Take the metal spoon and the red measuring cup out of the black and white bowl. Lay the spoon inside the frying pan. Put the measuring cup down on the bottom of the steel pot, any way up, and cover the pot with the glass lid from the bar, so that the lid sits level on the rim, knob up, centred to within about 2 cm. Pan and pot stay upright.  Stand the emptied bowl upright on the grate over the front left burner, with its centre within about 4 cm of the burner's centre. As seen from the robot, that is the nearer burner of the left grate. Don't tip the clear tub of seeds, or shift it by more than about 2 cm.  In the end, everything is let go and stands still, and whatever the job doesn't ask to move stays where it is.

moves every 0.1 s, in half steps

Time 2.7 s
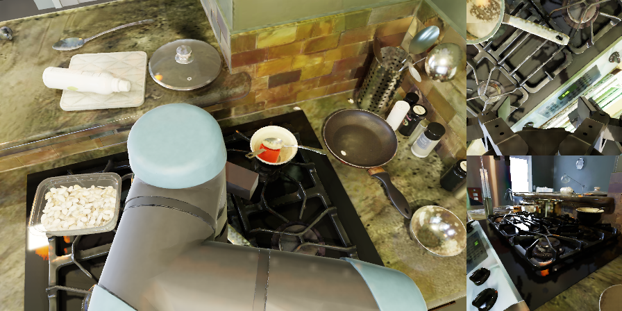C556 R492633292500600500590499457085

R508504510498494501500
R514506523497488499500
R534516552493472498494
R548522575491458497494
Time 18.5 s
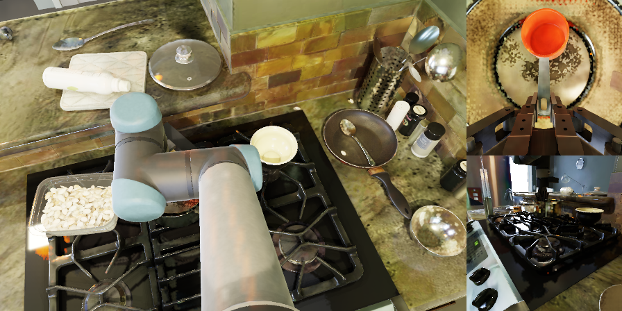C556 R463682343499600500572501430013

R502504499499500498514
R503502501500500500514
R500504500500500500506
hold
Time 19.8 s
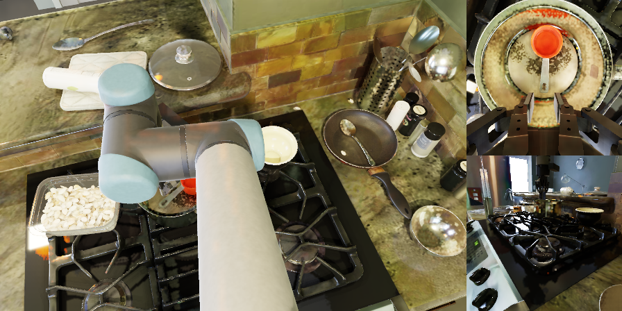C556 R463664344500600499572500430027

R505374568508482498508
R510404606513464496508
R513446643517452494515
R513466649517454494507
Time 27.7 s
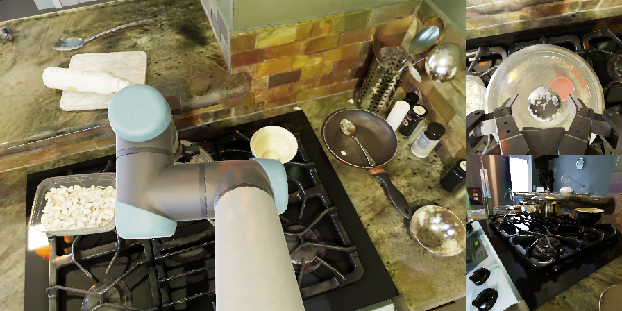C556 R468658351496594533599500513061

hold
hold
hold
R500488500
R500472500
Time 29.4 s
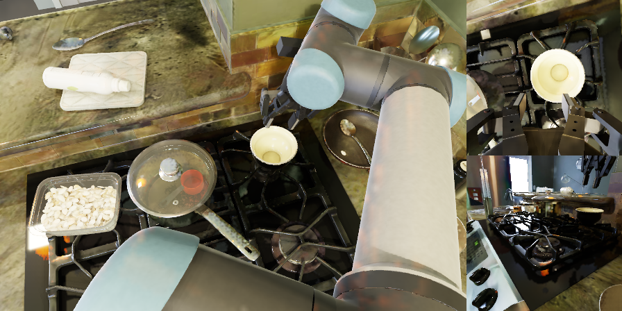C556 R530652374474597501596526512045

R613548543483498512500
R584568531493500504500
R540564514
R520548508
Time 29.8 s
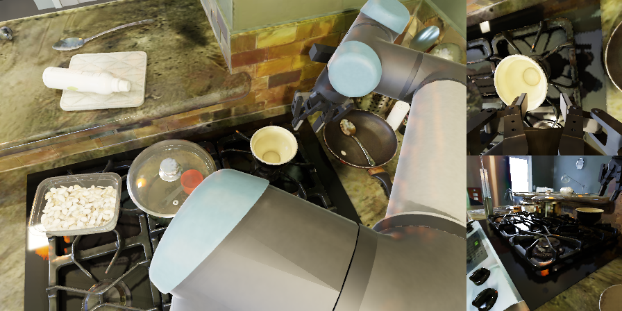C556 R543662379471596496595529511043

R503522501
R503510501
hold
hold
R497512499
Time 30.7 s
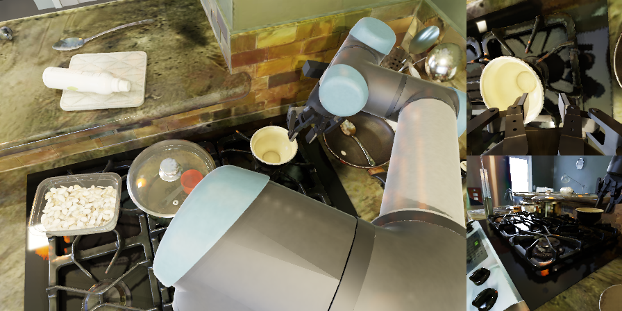C556 R541674379471596496595529511039

R479552499
R485536499
R487530500
R492518501500498500495
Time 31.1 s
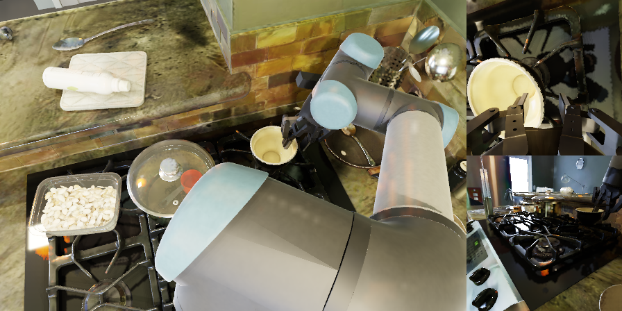C556 R539681379471596496595529511038

R494508500500498500495
R496502499500500500487
R496500499500500500492
R496498501500500500467
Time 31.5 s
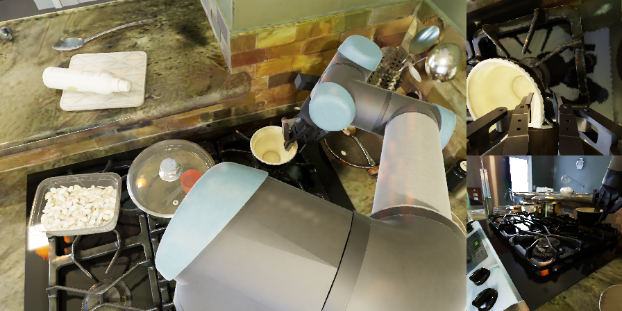C556 R539681378471596496595529512024

R496496501500500500475
R498496501500500500476
R500498500500500500491
hold
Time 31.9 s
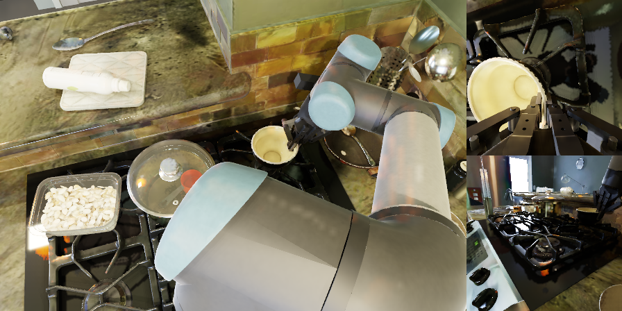C556 R538681379471596496595529512004

hold
R500482500
R500466500
R493422492
R488390483
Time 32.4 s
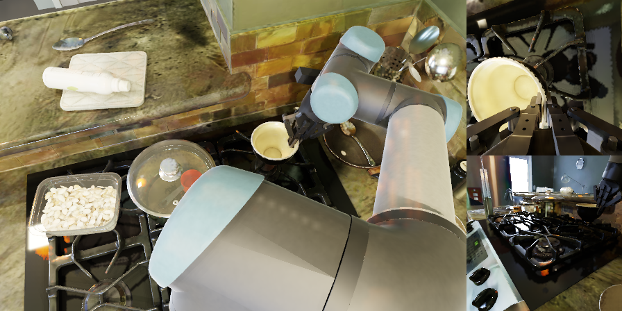C556 R538676378471595495595530511004

R468364454
R454364431
R432384402
R423408388
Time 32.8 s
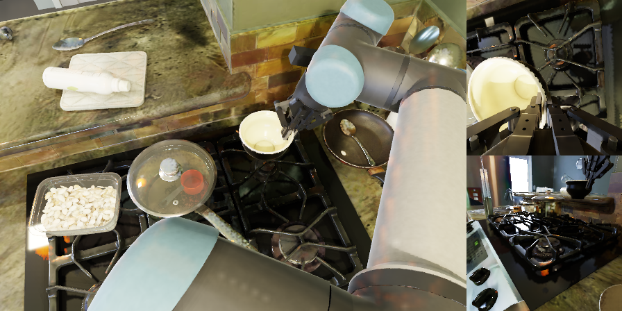C556 R529652364471596495595529511004

R412450373
R410474365
R403494365
R400494369
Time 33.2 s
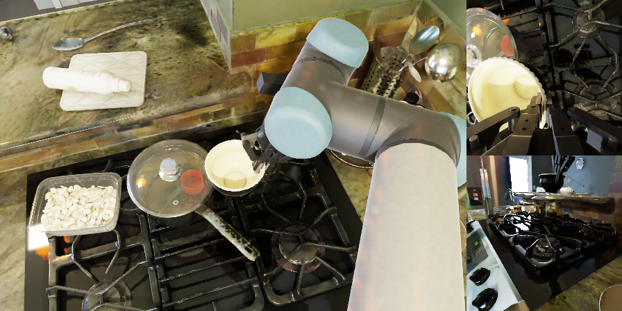C556 R512647339471596495595529511004

R389496379
R382496385
R370500397
R364502406
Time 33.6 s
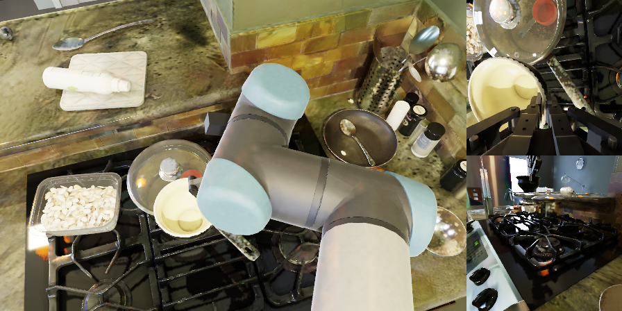C556 R490648319471596495595529511004

R361514415
R361526417
R367552422
R370568425
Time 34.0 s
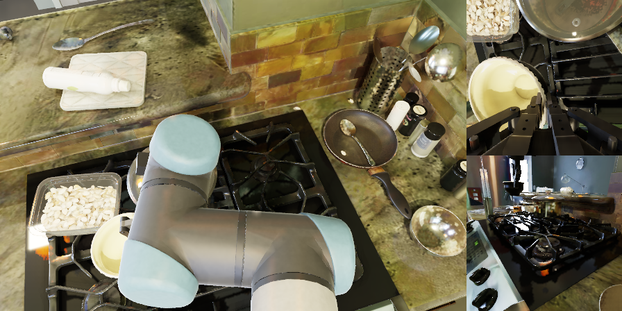C556 R465654304471596495595529512004

R388580436
R401580442
R432562459
R453542471
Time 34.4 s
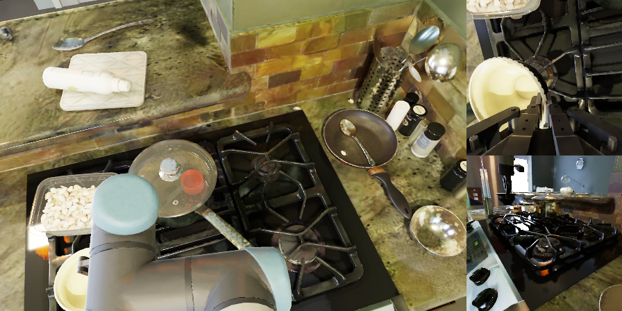C556 R450667295471596496595529512004

R480516490
R490508495
hold
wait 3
R498516501503500501496
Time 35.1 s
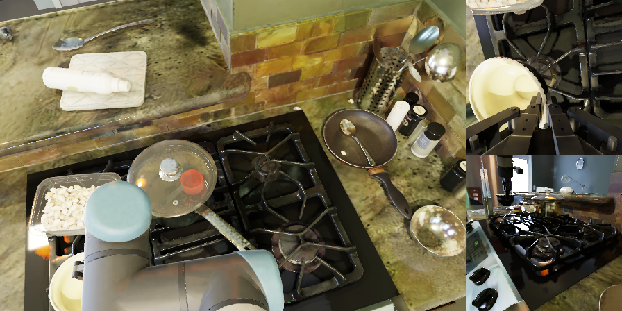C556 R447669293471596496595529512004

R498532501
R497552499
R497560499
R499552498
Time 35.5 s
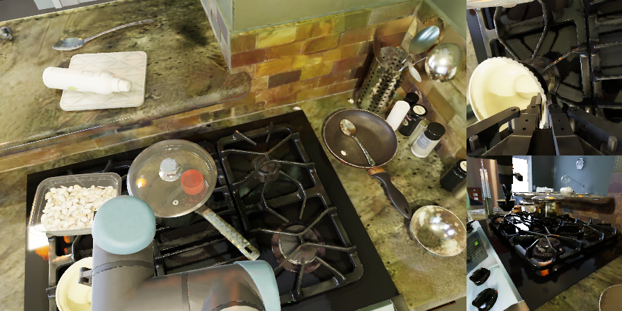C556 R447678293471596497595530512004

R500536500
R500516500
R500508500
hold
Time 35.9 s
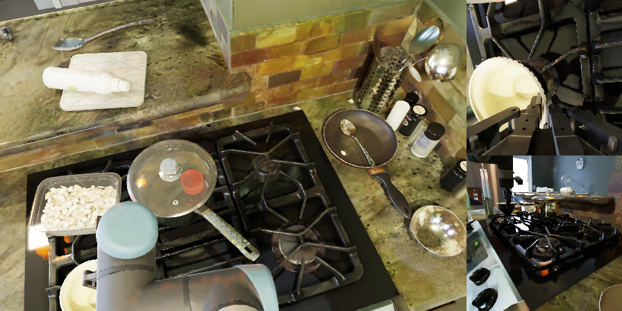C556 R447681293471596497595530512004

hold
R500500500501500502530
R500500500501500502530
R500498500503500501530
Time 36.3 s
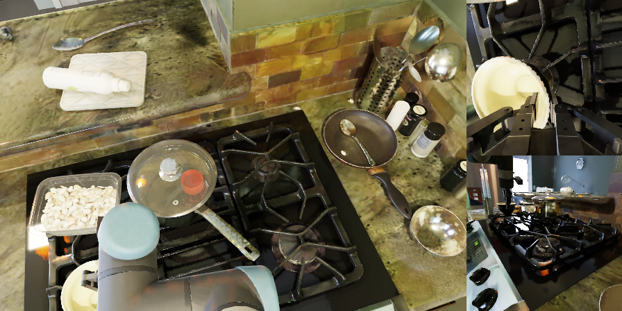C556 R446681293470595497595530512016

R502498499502500499518
R506484500500500500507
R509472501
R514440504
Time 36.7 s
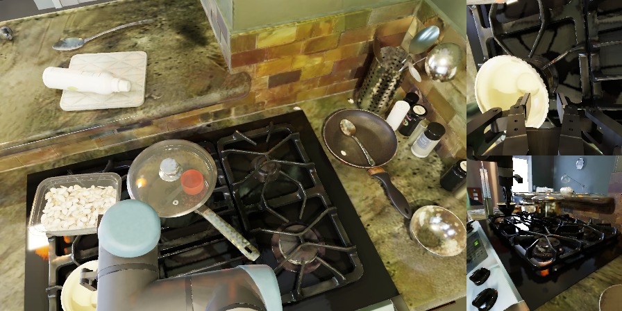C556 R448678293470595496595530512034

R518418503
R509396501
R496392499
R489414499
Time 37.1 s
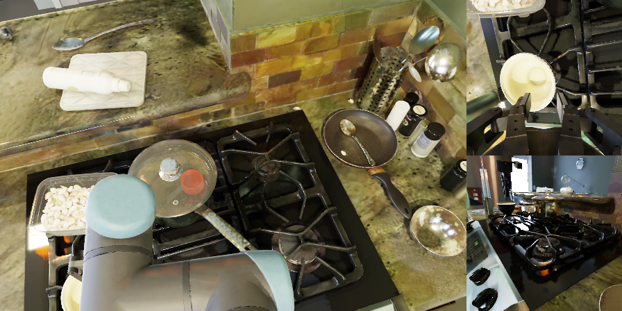C556 R448661293470595497595530512034

R491440499
R496472499
R498486501
R501496502
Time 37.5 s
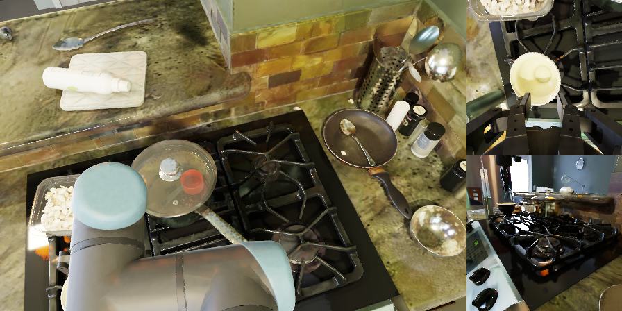C556 R448656293470595497595530512034

R499496503
hold
hold
hold
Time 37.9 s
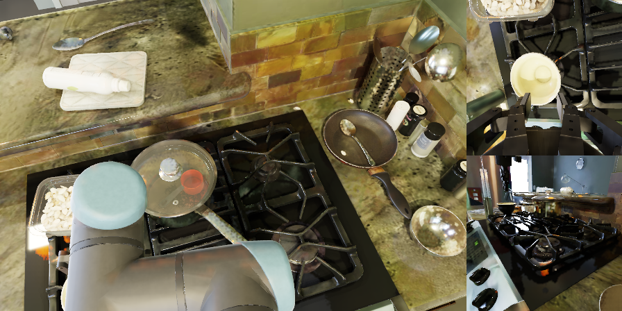C556 R448656293470595497595530512034

hold
hold
hold
hold
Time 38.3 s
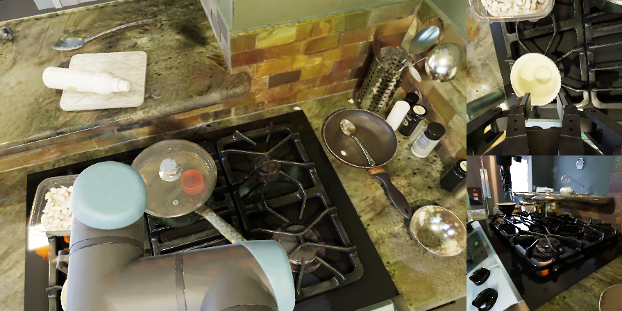C556 R448655293470595497595530512034

hold
hold
hold
hold
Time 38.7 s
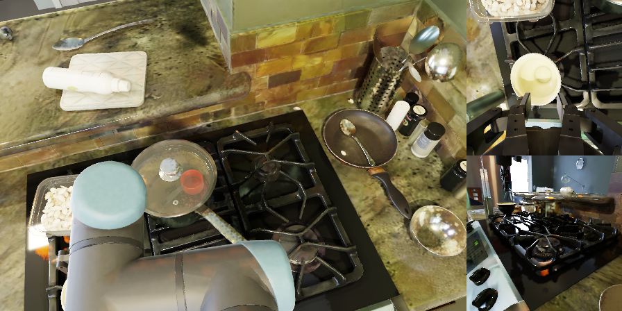C556 R448655293470595497595530512034

done
